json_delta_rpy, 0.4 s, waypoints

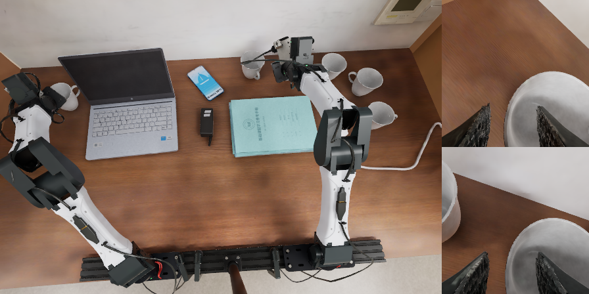R 653 -229 70, 71 6 -70, 26 -95 19, 41. L 552 600 69, 59 40 -70, 70 -68 20, 42. Camera 66 25 789, 36 -2 -93, -6 -100 -1

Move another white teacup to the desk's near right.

{"right": {"position": {"x": -2.2, "y": 0.1, "z": -8.7}, "rotation": {"roll": 0.0, "pitch": 0.9, "yaw": -0.2}, "grip": 0.46}, "left": {"position": {"x": -2.2, "y": 0.1, "z": -7.8}, "rotation": {"roll": -0.3, "pitch": 0.5, "yaw": -0.2}, "grip": 0.47}}
